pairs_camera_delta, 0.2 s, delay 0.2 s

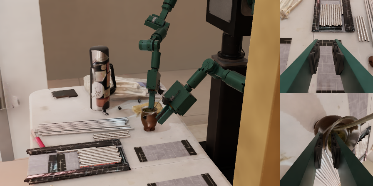R 56 62 1845, -9 99 -6, -17 -8 -98, 14. L 85 108 1581, -65 75 15, -25 -40 88, 21. Camera 915, 0 -91 -41

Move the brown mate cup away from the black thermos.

R: position x=+1 y=+0 z=-1 rotation rx=-0.1 ry=-0.5 rz=-0.3 grip=+12 | L: position x=+0 y=+0 z=+0 grip=+1
